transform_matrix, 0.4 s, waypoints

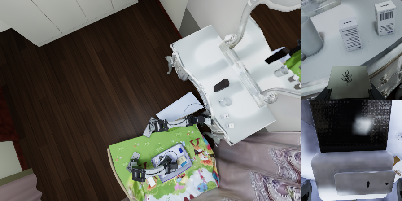R 269 -38 83, 0 -1 -100, -22 -97 1, 95. L 446 515 266, 77 55 -32, 50 -83 -25, 33. Camera 1 203 1585, -8 16 -98, 89 45 0
right matrix: 0.975 -0.223 0.000 0.269 -0.223 -0.975 -0.009 -0.038 0.002 0.009 -1.000 0.083; gripper: 0.095
left matrix: 0.400 0.496 0.771 0.446 -0.033 -0.833 0.553 0.515 0.916 -0.246 -0.317 0.266; gripper: 0.033

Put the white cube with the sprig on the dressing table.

right matrix: 0.974 -0.225 -0.019 0.259 -0.225 -0.974 -0.010 -0.043 -0.017 0.014 -1.000 0.112; gripper: 0.096
left matrix: 0.136 0.665 0.735 0.464 0.108 -0.747 0.656 0.610 0.985 -0.010 -0.173 0.261; gripper: 0.030
